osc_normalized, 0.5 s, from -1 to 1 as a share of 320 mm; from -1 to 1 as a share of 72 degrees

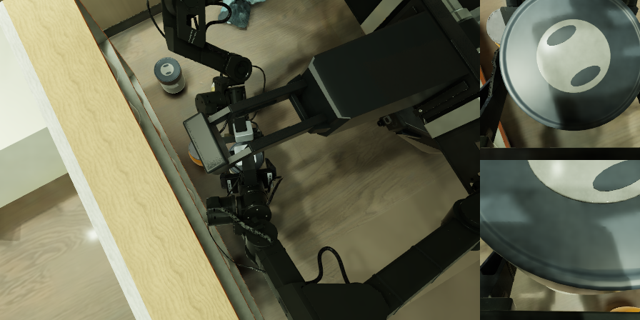R 308 0 247, 28 86 -43, 95 -31 1, 86. L 313 15 292, -20 -61 -77, -95 31 1, 101. Camera 382 118 1055, -8 -16 -98, -89 46 0

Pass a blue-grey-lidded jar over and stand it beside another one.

[0.036, -0.207, 0.118, 0.042, -0.064, -0.110, -0.30, 0.036, 0.224, -0.006, -0.059, -0.007, 0.111, -1.00]
